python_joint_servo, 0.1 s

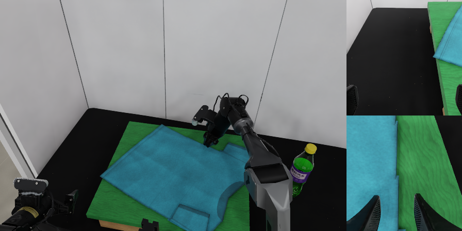R joints 21 122 -118 9 74 -50, 449 -87 150, 20 26 -94, 93 -36 10, 35. L joints 1 -1 -29 2 62 -1, 107 316 204, 86 7 -51, 6 -100 -2, 101. Camera -265 -93 877, 74 15 -66, 19 -98 0
right.servo_j([0.368, 2.125, -2.062, 0.165, 1.287, -0.864])
right.gripper.move(0.035)
left.servo_j([0.024, -0.010, -0.508, 0.039, 1.089, -0.013])
left.gripper.move(0.101)

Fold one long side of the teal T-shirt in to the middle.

right.servo_j([0.367, 2.129, -2.051, 0.182, 1.282, -0.873])
right.gripper.move(0.036)
